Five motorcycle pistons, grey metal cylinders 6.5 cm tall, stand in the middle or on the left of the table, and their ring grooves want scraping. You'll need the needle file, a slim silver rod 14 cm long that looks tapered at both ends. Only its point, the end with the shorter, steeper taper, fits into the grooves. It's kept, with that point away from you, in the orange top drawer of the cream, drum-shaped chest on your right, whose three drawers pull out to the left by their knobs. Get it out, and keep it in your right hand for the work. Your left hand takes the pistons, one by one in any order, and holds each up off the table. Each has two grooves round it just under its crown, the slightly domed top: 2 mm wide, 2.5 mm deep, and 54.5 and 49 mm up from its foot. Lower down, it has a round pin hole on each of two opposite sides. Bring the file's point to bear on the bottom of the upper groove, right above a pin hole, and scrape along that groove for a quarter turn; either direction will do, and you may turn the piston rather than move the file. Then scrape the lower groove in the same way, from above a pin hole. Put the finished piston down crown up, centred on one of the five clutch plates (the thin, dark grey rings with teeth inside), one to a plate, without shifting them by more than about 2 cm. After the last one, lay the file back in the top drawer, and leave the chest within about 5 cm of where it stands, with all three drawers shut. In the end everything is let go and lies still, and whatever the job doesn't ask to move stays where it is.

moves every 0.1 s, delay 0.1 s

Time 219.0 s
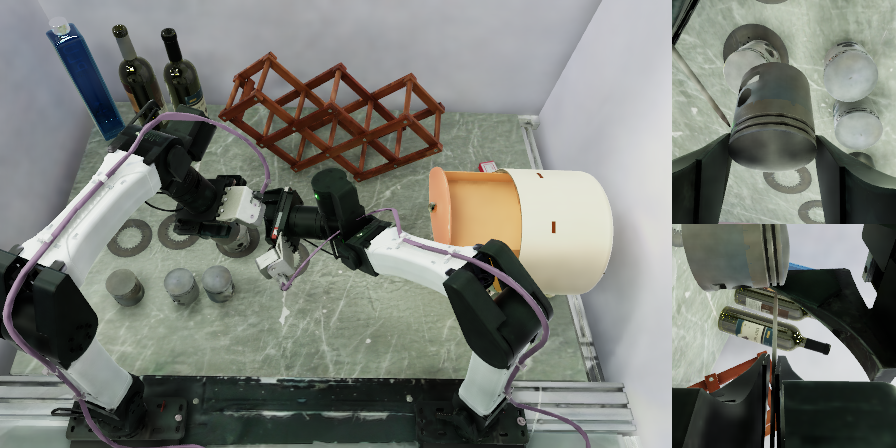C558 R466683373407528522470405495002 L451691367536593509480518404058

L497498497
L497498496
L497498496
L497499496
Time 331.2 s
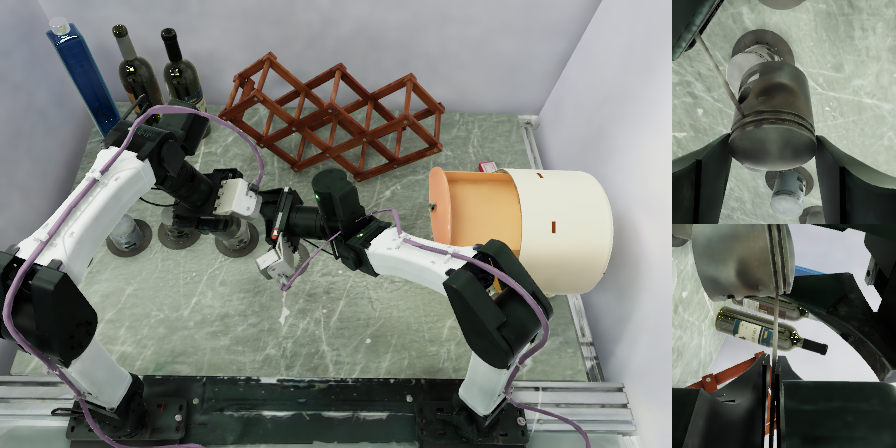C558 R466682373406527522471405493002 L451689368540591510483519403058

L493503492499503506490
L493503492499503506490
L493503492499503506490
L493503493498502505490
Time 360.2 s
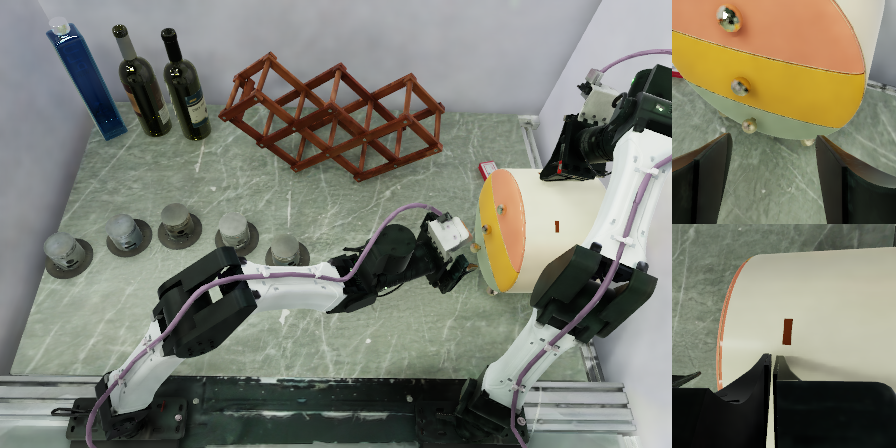C558 R599666384481582554597524498000 L567689354592507539539501408060

R505482507508501490500 L500498501
R513491514513501484500 L500498501
R518497523517501479500 L500498501
R520493529522501475500 L500498501
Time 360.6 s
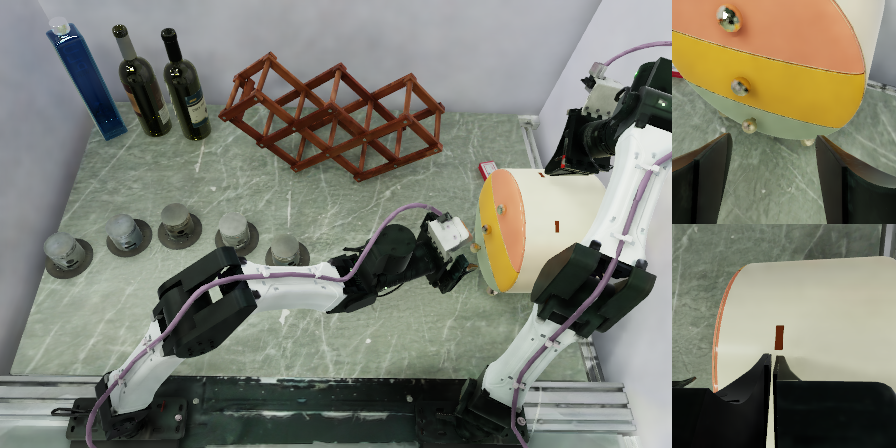C558 R601667385485582555598520498000 L567689354592507539539501408060

R524488537523500473500 L500498501
R527494540520500474500 L500498501
R526502539511501479500 L500498501
R523508535504501484500 L500498501
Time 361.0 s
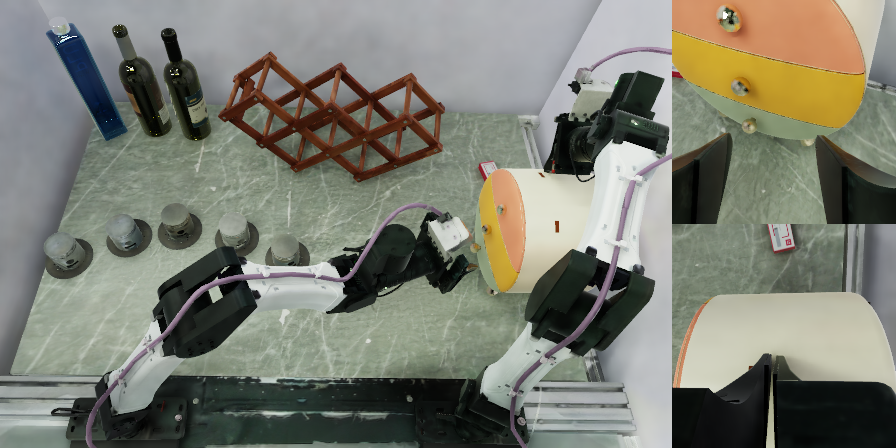C558 R605672392499576565600502500000 L567689354592507539539501408060

R520513532498501488500 L501498500
R517517530494501491500
R516523526490502493500
R513521522489502494500
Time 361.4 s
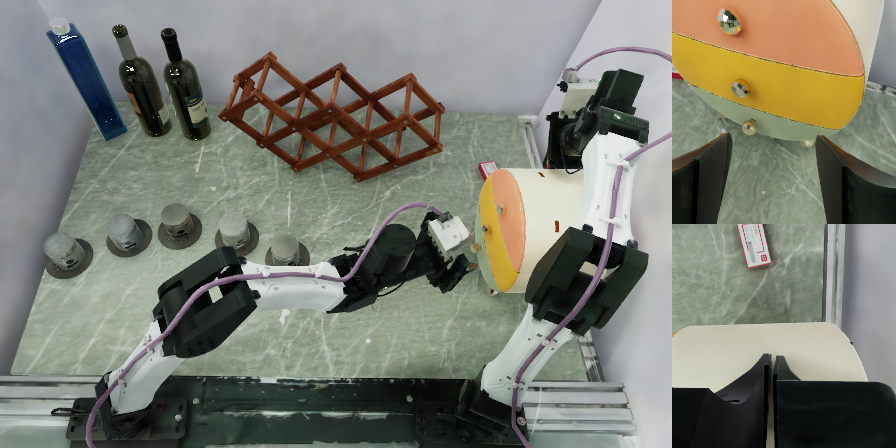C558 R610680401505579562600495499000 L567688355592506539539501408060

R511519516489502495500
R509519513488502496500
R507510504491501496500
R504504497493501496500
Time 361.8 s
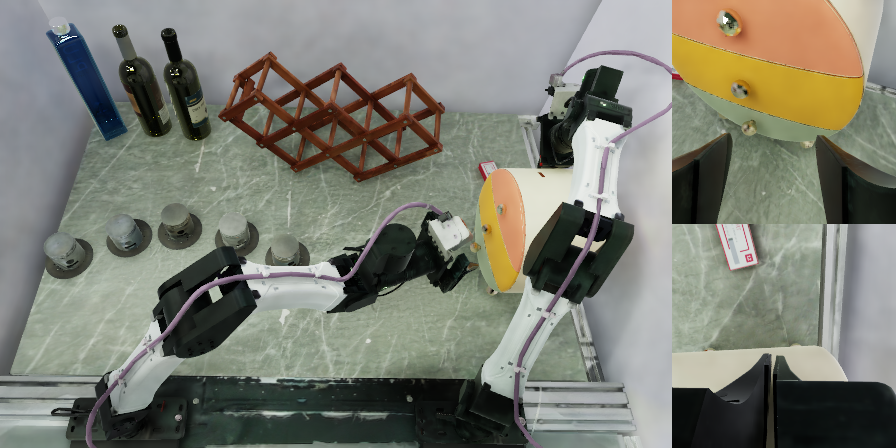C558 R613692408506586550600494499000 L567688355592506539539501408060

R501500489495500496500
R501500485495500496500
R501500483495500497500
R500499480495500497500
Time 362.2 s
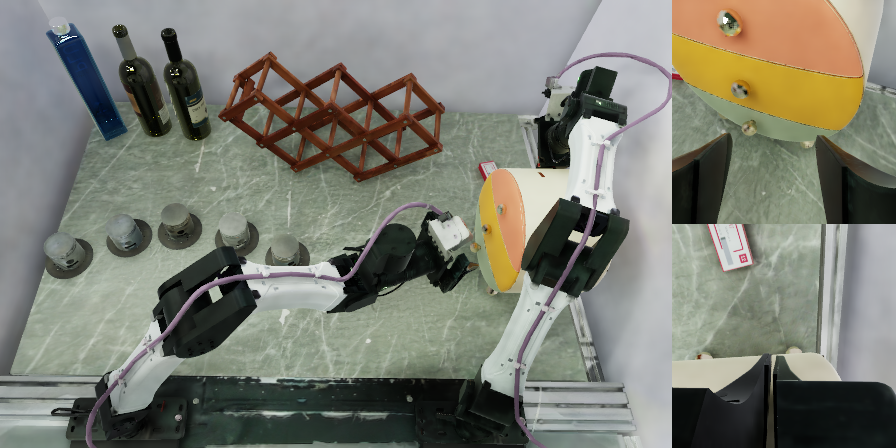C558 R613695409507587549600493498000 L567688355592506539539501408060

R500497476494500498500
R499497474493500498500
R499497472493500498500
R497498470492500498500
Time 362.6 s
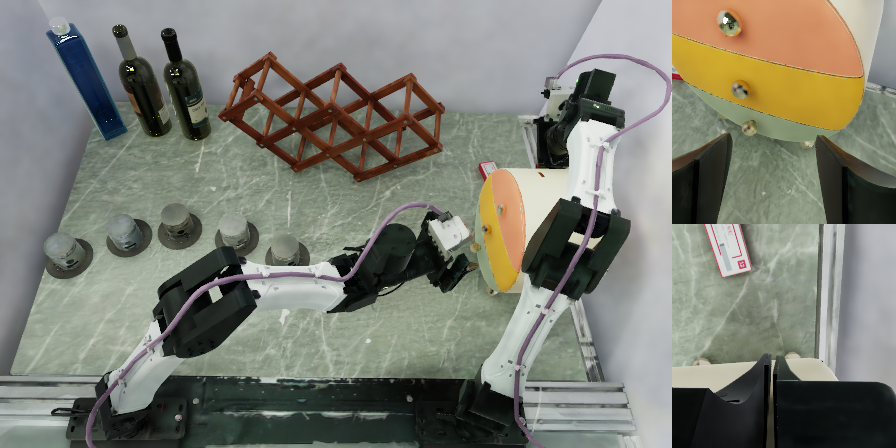C558 R613695409508585551600491498000 L567688355592506539539501408060

R497498468491500499500
R498499467490500499500
R499499467490500499500
R499500466490500499500
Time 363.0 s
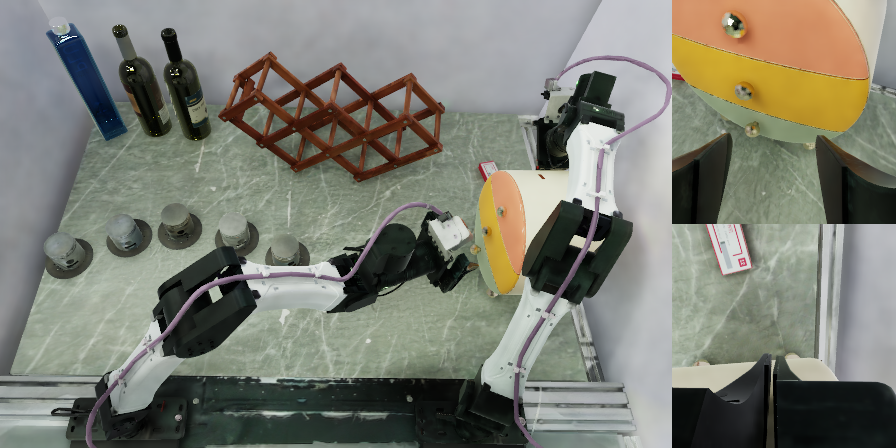C558 R613694408509585552600491499000 L567688355592506539539501408060

R499500467490500499500
R500500469490501500500
R500501470490501500500
R500501471490501500500
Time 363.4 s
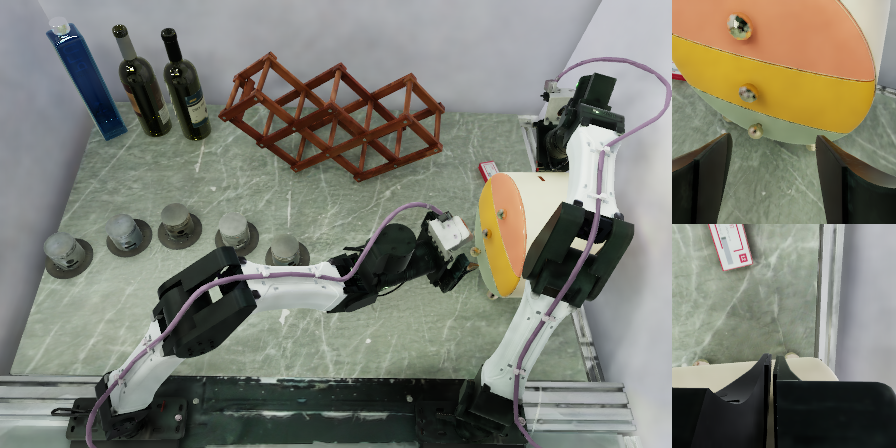C558 R613694407509585552600490499000 L567688355592506539539501408060

R500501471490501500500
R500501472490501500500
R501502475491501500500
R501502478492501500500
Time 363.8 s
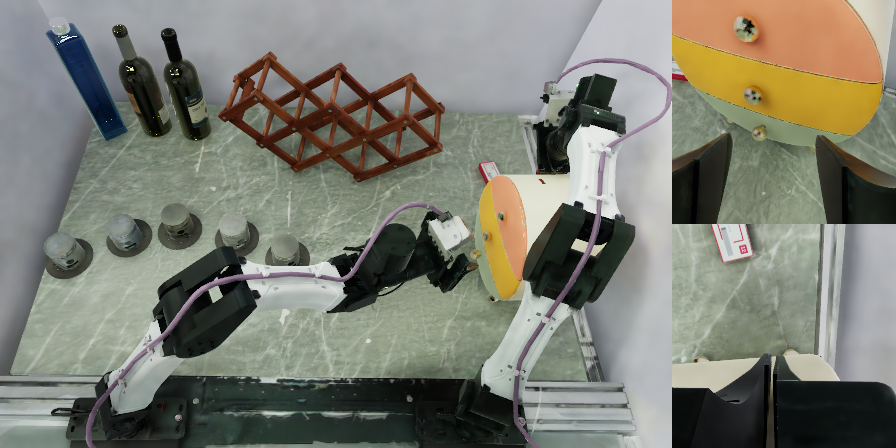C558 R612694405509586551599490499000 L567688355592506539539501408060

R501502481493501500500
R500503485494501501500
R500503490495501501500
R500503492496501501500
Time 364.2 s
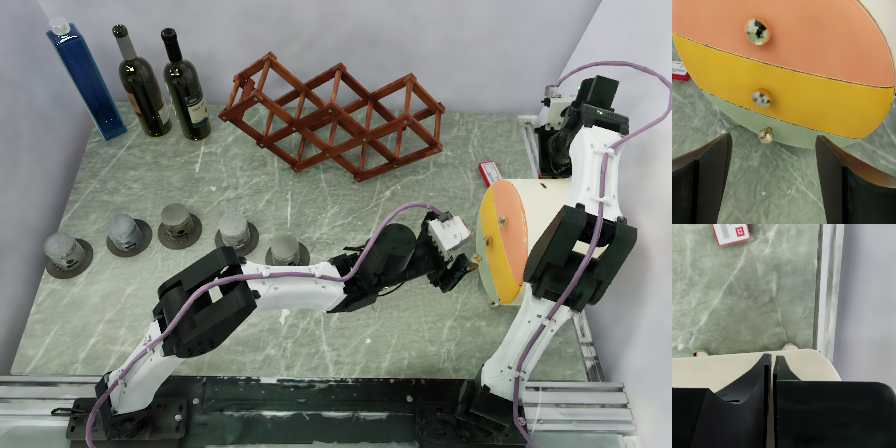C558 R613694402510587548599489500000 L567688355592506539539501408060

R499503494497501501500
R499502494497501501500
R499503495
R499502497
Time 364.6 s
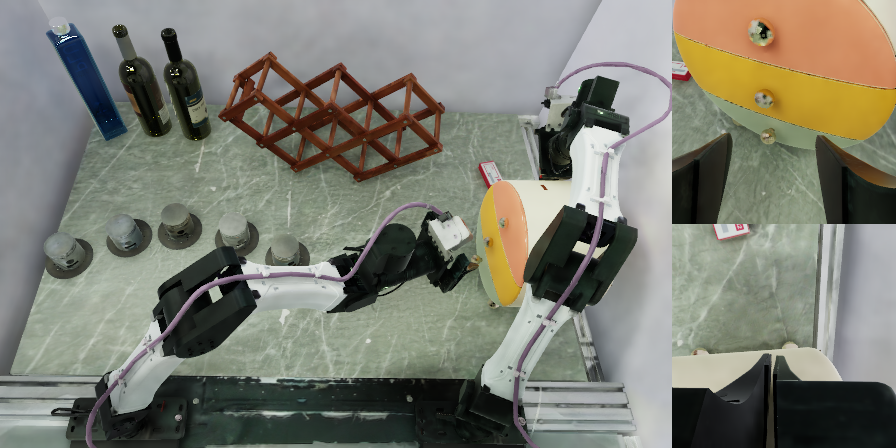C558 R613694401510588546599489499000 L567688355592506539539501408060

R500502498
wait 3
R499498505502500500500
R499494510505499500500
R499489515507500501500
R498485519510500501500
R494475521516501502500
R491466523521502503500
R487456524526504505500
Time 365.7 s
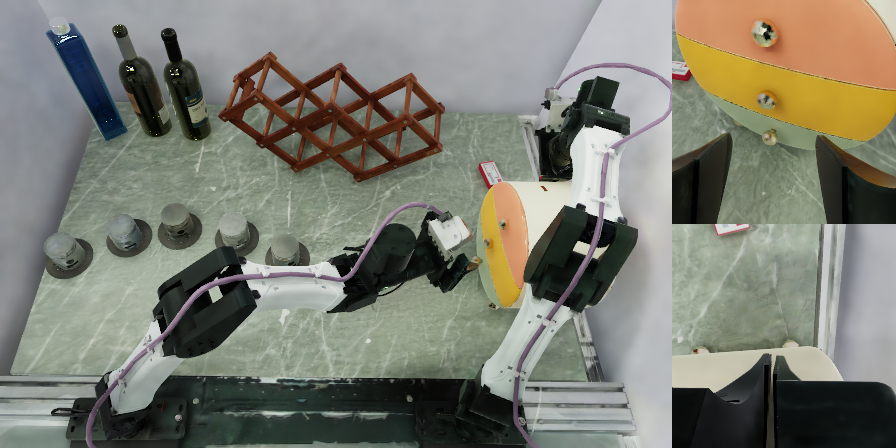C558 R613694400510588546599490499000 L567688355592506539539501408060

R485448525529505506500
R484442528532505506500
R484440532534505506500
R482437533534504504540
